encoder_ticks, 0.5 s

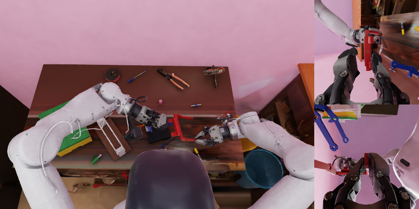R joints 42 -47 -79 -89 128 41 71, 362 -175 183, -17 94 -30, -98 -19 -5, 6. L joints -40 -67 49 -82 69 12 68, 384 -25 305, -37 -86 -35, -4 39 -92, 24. Camera 78 14 1111, 45 -2 -90, -1 -100 1
2531,1516,1152,1036,3504,2520,2861,6,1597,1291,2606,1114,2834,2189,2827,24

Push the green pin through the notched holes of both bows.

2581,1482,1172,1027,3466,2486,2819,0,1515,1427,2621,995,2889,2159,2842,23
